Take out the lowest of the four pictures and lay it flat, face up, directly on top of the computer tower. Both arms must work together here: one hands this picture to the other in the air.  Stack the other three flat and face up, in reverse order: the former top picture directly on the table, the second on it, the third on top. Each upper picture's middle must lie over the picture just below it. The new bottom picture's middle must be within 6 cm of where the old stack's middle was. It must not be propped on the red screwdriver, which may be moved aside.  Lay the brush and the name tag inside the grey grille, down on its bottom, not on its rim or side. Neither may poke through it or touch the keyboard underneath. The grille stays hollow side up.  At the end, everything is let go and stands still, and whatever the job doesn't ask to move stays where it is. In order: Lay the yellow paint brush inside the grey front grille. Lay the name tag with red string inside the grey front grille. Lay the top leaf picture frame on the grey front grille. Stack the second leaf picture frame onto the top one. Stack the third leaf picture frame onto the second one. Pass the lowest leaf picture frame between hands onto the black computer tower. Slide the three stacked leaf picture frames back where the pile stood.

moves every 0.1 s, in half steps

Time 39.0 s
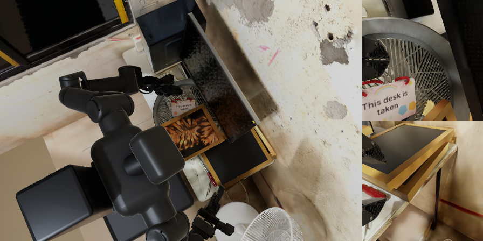C577 R552850243539569561463572442059e489754146 L504856373571570503504500400004e390768342

R515508505497500501500
R513508502
R512506503
R508508502
R505508504
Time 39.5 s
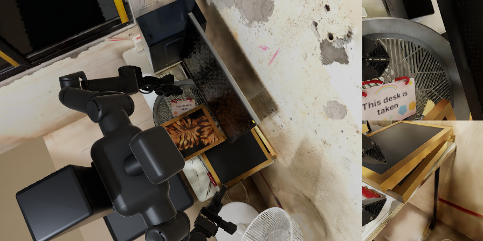C577 R555852243539570560462571441059e490756147 L504856373571570503504500400004e390768342

R505510504
R505508504
R504506502
hold
hold
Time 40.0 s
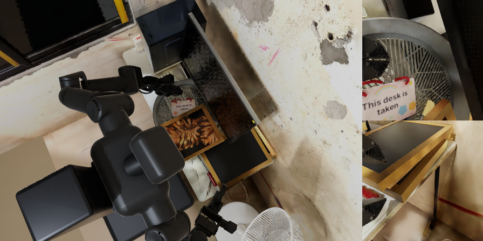C577 R555853244539570560462571441059e491757148 L504856373571570503504500400004e390768342

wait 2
R502508501
R500516500
R497520496
R495520491
R491516482
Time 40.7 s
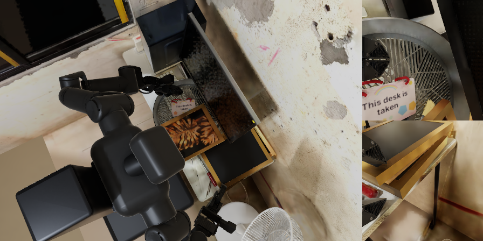C577 R555856244539569561463572442060e490758149 L504856373571570503504500400004e390768342

R486514473
R487514476
R486514473
R485512471494500504500
R485514471494500504500
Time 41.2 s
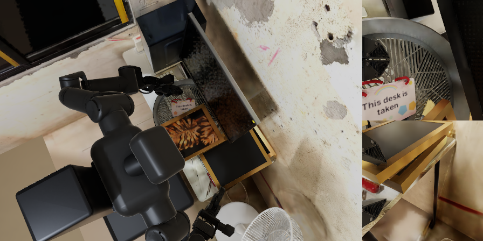C577 R553856240539569561463573442061e489756148 L504856373571570503504500400004e390768342

R485514475
R487514476
R487514476
R487512476
R487512476
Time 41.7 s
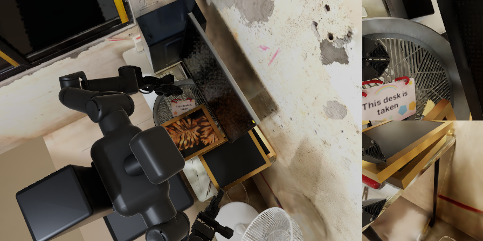C577 R552856238539569561463572442062e489754147 L504856373571570503504500400004e390768342

R486512478
R489512481
R492512485
R493512488
R493512488e490502502
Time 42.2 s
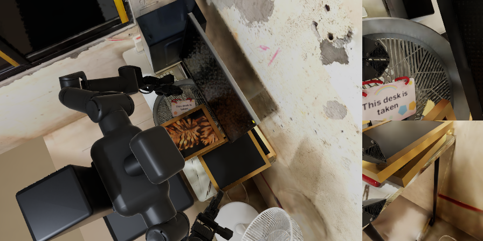C577 R551856237539569561463572441062e489753146 L504856373571570503504500400004e390768342

R493512488
R493512488
R493512488
R493512488
R494506490499502502500
R497500492
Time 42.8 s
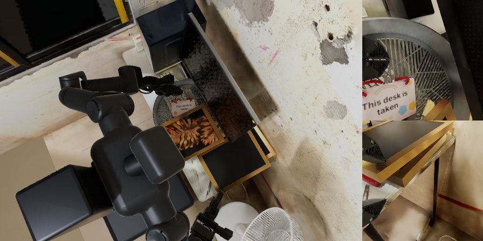C577 R551856237539569561463572442062e488754146 L504856373571570503504500400004e390768342

R500494496506500496500
R504486500515498492500
R505490498522496486493
R506496496526494483494
R503502493527494484492
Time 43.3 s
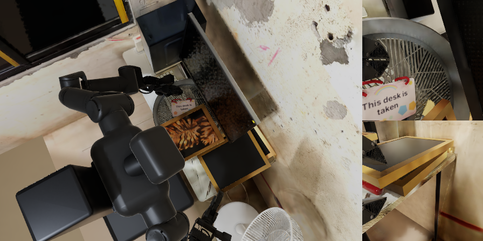C577 R552853237543552574474586455055e487754147 L504856373571570503504500400004e390768342

R504502495530496483495
R506502496530496483493
R504502500530496483495
R511502505531498481494
R512502512530498483500
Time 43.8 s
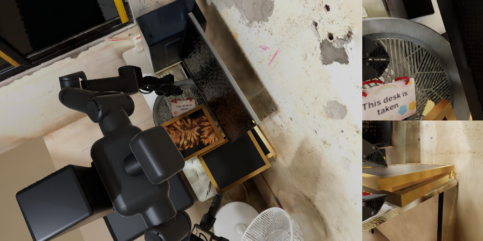C577 R553852238546521586490598481047e488763152 L504856373571570503504500400004e390768342

R510504511518500491500
R513502510512500493500e500530524
R508498511512500493500
R511500510512502493500
R509500509512502494500
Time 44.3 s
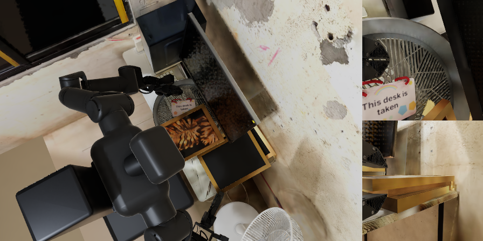C577 R554852240547507588497600494046e489771159 L504856373571570503504500400004e390768342

R506500510509500495500
R507500508509500495500
R507498508510500494500
R504500506506500496460
R503500504503500499460
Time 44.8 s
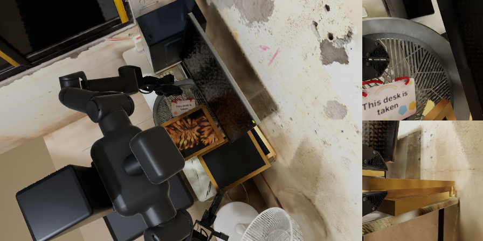C577 R556852242547500588500600500028e490775162 L504856373571570503504500400004e390768342

R502500501500500500464
R500500500500500500481
R500500500500500500481
R500500500500500500481
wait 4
R502498496
R502496492
R499492473
R501488456
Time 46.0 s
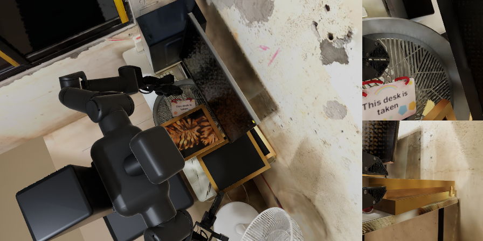C577 R555852239547500588500600500020e490774161 L504856373571570503504500400004e390768342

R493484441
R485478433
R487486454
R475480464503502499490
R463468462
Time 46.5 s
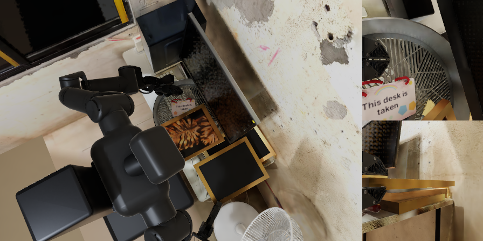C577 R550848227547500588500600500020e488768156 L504856373571570503504500400004e390768342

R460472459
R457470464
R451464468
R442460468e458458480
R461472479e469474490
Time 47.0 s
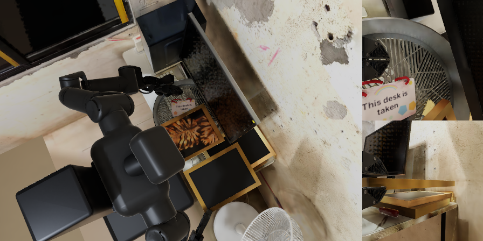C577 R538842219547500588500600500020e481758150 L504856373571570503504500400004e390768342

R461474484
R450468485
R435468482503500499490
R433474497
R433480510
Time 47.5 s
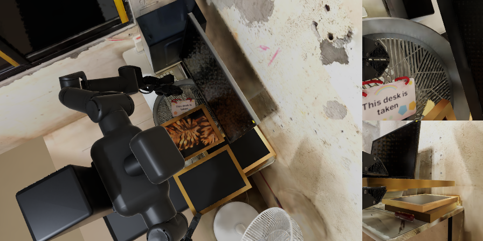C577 R524836216547499588501600500020e473752148 L504856373571570503504500400004e390768342

R441482516
R447488532
R451490547
R449492556e451504523
R456494559e452508526
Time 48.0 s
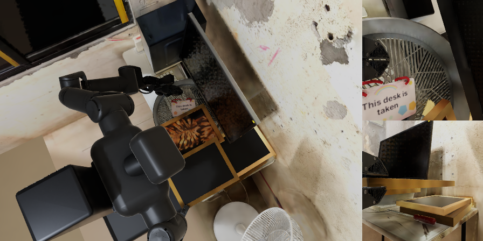C577 R510835226547500588500600500020e464750151 L504856373571570503504500400004e390768342

R465494563
R468492567
R481492544
R481494544
R476496555
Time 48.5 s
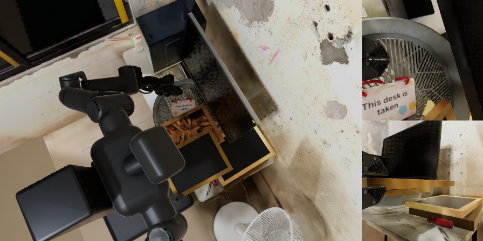C577 R503835239547500588500600500020e457752156 L504856373571570503504500400004e390768342

R466492572
R482492547
R482492547
R477496553
R472494560
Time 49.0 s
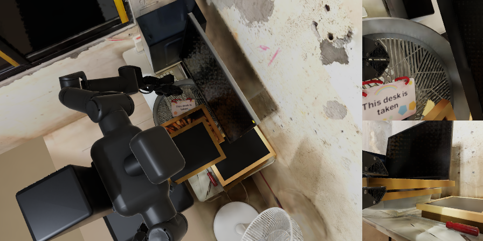C577 R495835252547500588500600500020e451755162 L504856373571570503504500400004e390768342

R486494540
R490500531
R489502528
R488502530
R492502523
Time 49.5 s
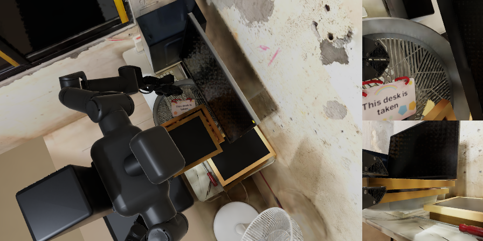C577 R492836260547499588500600501020e448758166 L504856373571570503504500400004e390768342

R494500517
R496502514e512512499
R498504510e515514496
R496504509
R498502510
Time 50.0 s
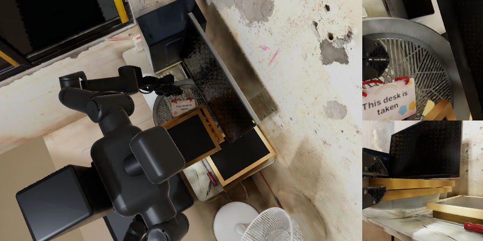C577 R490838262547499588500600501020e450760167 L504856373571570503504500400004e390768342

R501500507
R501500507
R500504504
R500500504501500498524e513508495
R501498503501500498524e512506493
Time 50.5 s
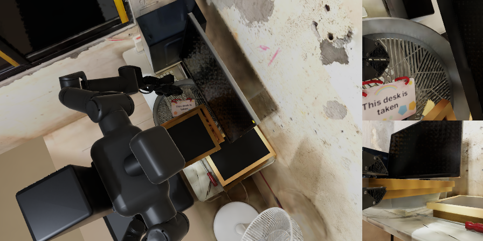C577 R490839263548499588501600501028e450762168 L504856373571570503504500400004e390768342

R499498502501498498521
R500500500500500500509
hold
hold
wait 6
R494500484
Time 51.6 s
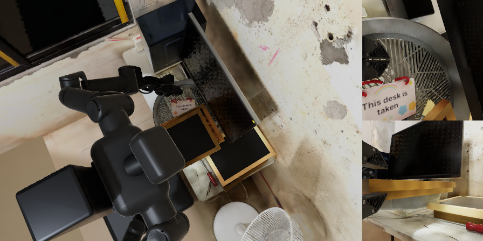C577 R490838263548498588501600502043e451761167 L504856373571570503504500400004e390768342

R486500469
R474490452
R469480443497498501500
R481468471497496501500
R497462501497496501500
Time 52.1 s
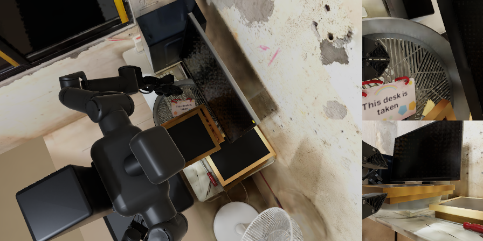C577 R485834255546500589500600500043e451755162 L504856373571570503504500400004e390768342

R511472528
R516490532
R513496528
R514496527
R511498523
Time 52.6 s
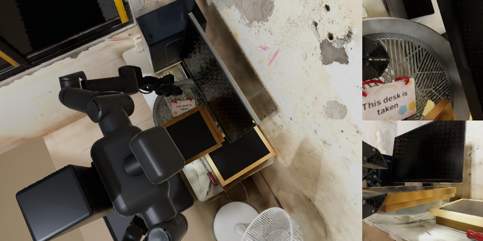C577 R488832261546500589500600500043e451755162 L504856373571570503504500400004e390768342

R512496521
R508496520
R507498517
R506498512
R506498512
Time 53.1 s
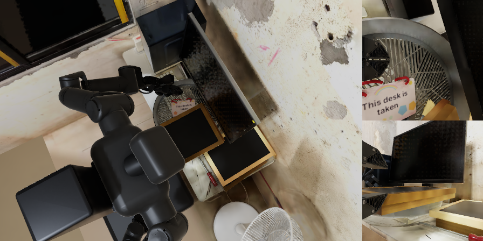C577 R489832264546500589500600500043e451756163 L504856373571570503504500400004e390768342

R506498512
R507498514
R506498512
R503498508
R502498505
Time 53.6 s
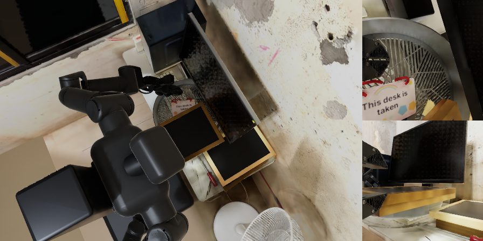C577 R490831266546500589500600500043e451757163 L504856373571570503504500400004e390768342

R501498503
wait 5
R502500492
R505500480
R519508460495500502500
R532514447491502505500
R546518445488504506500
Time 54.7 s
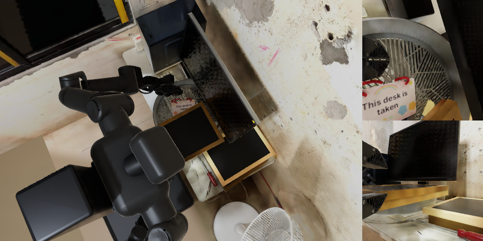C577 R495833259547503588498600497043e454755160 L504856373571570503504500400004e390768342

R553520450488504506500
R552516456489502504500
R556518462486502507500
R561520465483502507500
R555514473486502507500e514486485
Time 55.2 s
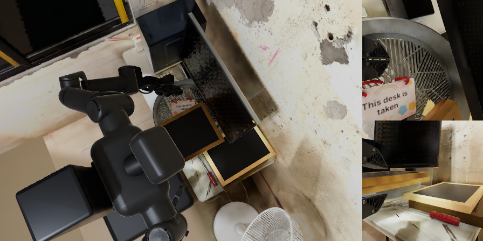C577 R509837249548517586491599486043e460751153 L504856373571570503504500400004e390768342

R559516479480502508506e514484485
R566520483473502514506
R545508490483500507505
R541506497480498508507
R549520499470498517506
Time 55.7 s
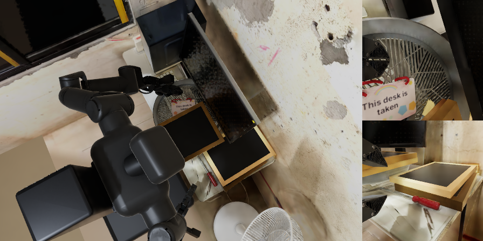C577 R521843247546539580480592466051e466748150 L504856373571570503504500400004e390768342

R568510506469496514509
R567510508469496514507
R570510507469496514510
R570510507468496516507
R574510508469496514510e549544508
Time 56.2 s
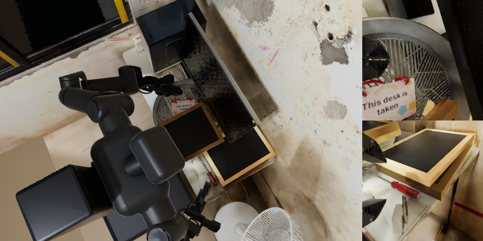C577 R536848247534569564467573440064e478752148 L504856373571570503504500400004e390768342

R574508511471496515507e554554517
R577508510471498515510
R576506512470496512507
R550502511482496505500
R542506513488498503507
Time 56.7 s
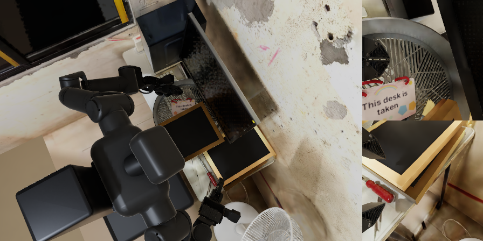C577 R550851248524585547461552424075e491764153 L504856373571570503504500400004e390768342

R531520506485500508506
R540516510488500507500
R525508508494498504500
R519508507495498502500
R512514503495500502500
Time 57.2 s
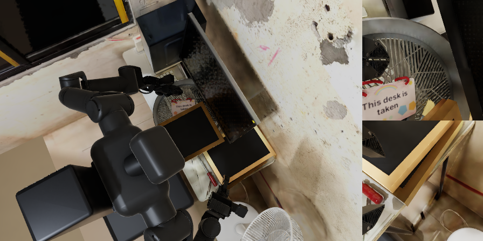C577 R556854250519590540460544420079e498770157 L504856373571570503504500400004e390768342

R514514507496500503500
R511514505
R510510502497500501500
R504508500
R504508502
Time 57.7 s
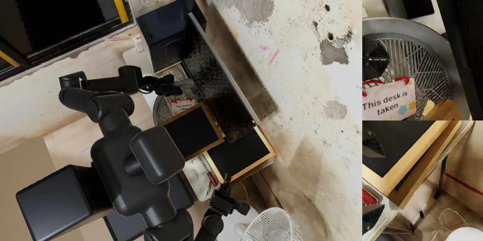C577 R558856251518591538460542419079e501773160 L504856373571570503504500400004e390768342

R504510502
R504510502
R504510502
R502506501
hold
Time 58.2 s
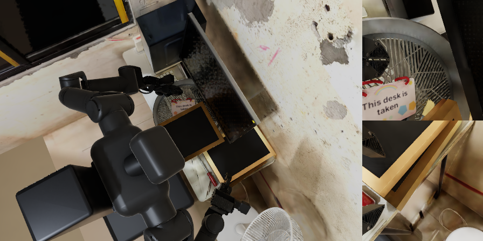C577 R559858252518591538459542419079e501774161 L504856373571570503504500400004e390768342

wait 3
R499510497
R497518496
R497524492
R496524489
R497518479
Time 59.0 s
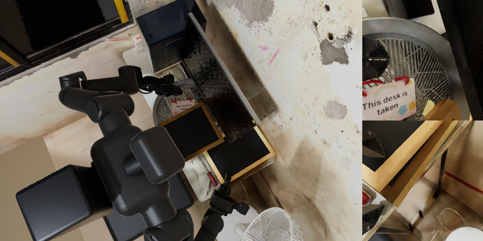C577 R559862251519590539460543419080e501774161 L504856373571570503504500400004e390768342

R494512471
R491512458
R492512452
R490510447494502504500
R491510445494502504500
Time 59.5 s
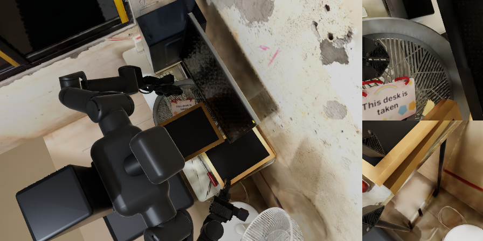C577 R558862244519590539459543420082e500769156 L504856373571570503504500400004e390768342

R491510445
R490510442
R490510442
R490510447
R490510460e487486490
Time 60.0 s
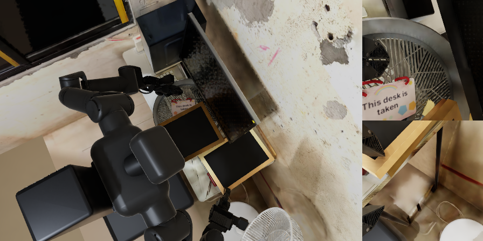C577 R557862234519590539460543419082e499762151 L504856373571570503504500400004e390768342

R490510464e486490491
R491510467
R492510465
R493510468
R493510472
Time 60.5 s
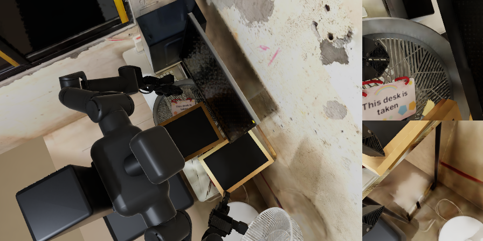C577 R556862230519590539459543419082e497760150 L504856373571570503504500400004e390768342

R494510475
R492510474
R493510472
R494510475
R494510480
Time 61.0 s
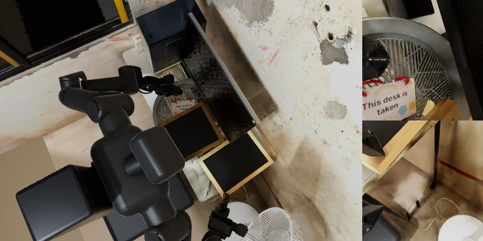C577 R556862228519590539459543419082e497758149 L504856373571570503504500400004e390768342

R495510482
R495510482
R494510484
R494510484
R494510484
R494510484
R494510484
R496504489497500501500
R497498492500500500500
R501492498509500495493
R504486506518500491493
R505490504526502488489
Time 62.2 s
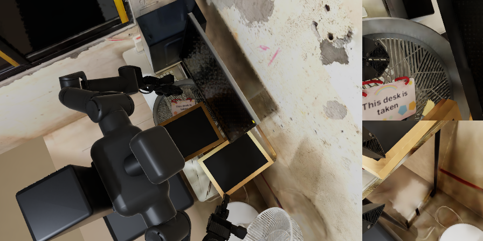C577 R557860229523585548462553424076e494757148 L504856373571570503504500400004e390768342

R504498502530502483492
R502502496532502484489
R499502497532502484492
R504502497532502484489
R500504500532500484492
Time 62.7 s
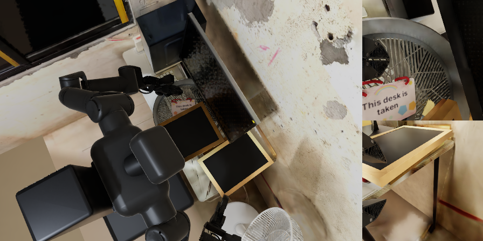C577 R558858231535561571473579445061e489757148 L504856373571570503504500400004e390768342

R502504501532500484488
R504502502534502485492
R505502504534502485489
R506502505532502484492
R510502511532500484491
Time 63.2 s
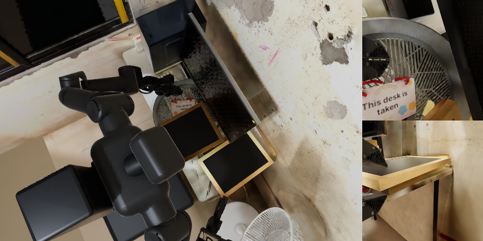C577 R559857233543531585486595473046e488766154 L504856373571570503504500400004e390768342

R510502516532500484494
R510504511520502490500e506540534
R508506511514502493500e504532529
R511498510514500493500
R511500510512500493500
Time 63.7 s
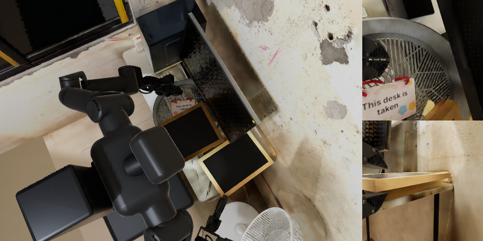C577 R560857235544511589495599490042e491775162 L504856373571570503504500400004e390768342

R508500511512500494500
R505502509509500495500
R507502508509500495500
R507500508512502494500
R506500507506502496500
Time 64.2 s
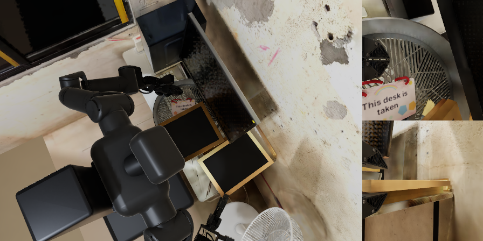C577 R561857237545501589499600499042e494779167 L504856373571570503504500400004e390768342

R503502504501500498460
R503502499500500500460
R503500499500500500468
R503500499500500500481
R503500499500500500481
R501500498500500500481
R500500500
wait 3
R500498496
R498496490
